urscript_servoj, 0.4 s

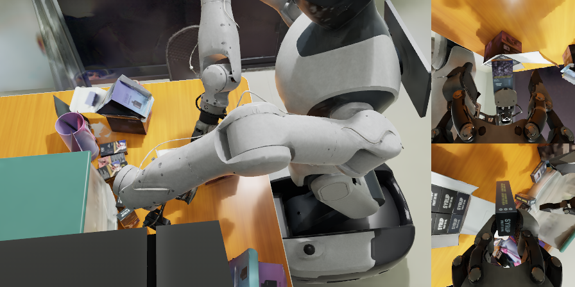R joints 36 -73 -38 -119 -44 -7 28, 358 65 210, 33 51 -79, 56 57 60, 26. L joints -41 -79 79 -76 -126 43 -56, 419 160 205, -30 -41 -86, 84 -55 -3, 81. Camera 353 634 1155, -4 -54 -84, -99 10 -1
servoj([0.6342, -1.2679, -0.6673, -2.0778, -0.7689, -0.1226, 0.4896]) # right
rq_move(199) # right
servoj([-0.7084, -1.3733, 1.3871, -1.3249, -2.2000, 0.7444, -0.9816]) # left
rq_move(83) # left

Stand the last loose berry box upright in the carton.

servoj([0.7214, -1.2329, -0.6037, -2.0604, -0.3970, -0.3407, 0.5745]) # right
rq_move(255) # right
servoj([-0.7250, -1.4083, 1.4422, -1.3158, -2.2205, 0.7207, -1.0243]) # left
rq_move(82) # left
